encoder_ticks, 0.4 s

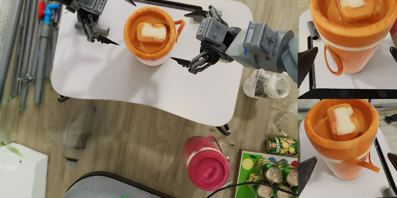R joints 31 62 -76 71 67 -13 -51, 562 82 478, -3 76 -65, 100 4 1, 101. L joints -49 -48 117 -61 -83 -21 73, 550 206 462, -5 -77 -64, -100 6 0, 100. Camera 438 77 1114, -6 3 -100, 34 -94 -5
2404,2748,1189,2857,2807,1900,1466,101,1492,1507,3380,1351,1103,1811,2878,100

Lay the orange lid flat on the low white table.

2400,2681,1210,3021,2866,1805,1655,101,1441,1542,3401,1279,1114,1851,2823,101
